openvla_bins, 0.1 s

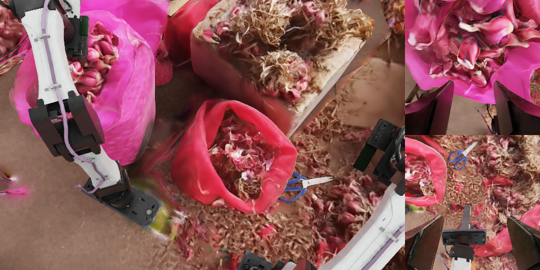R 359 72 787, 24 -9 97, 87 47 -17, 87. L -319 -182 973, -6 11 99, 100 4 6, 52. Camera 1385, 0 -33 -94

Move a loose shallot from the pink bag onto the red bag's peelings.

128 128 128 128 128 128 255 126 129 135 128 127 128 153
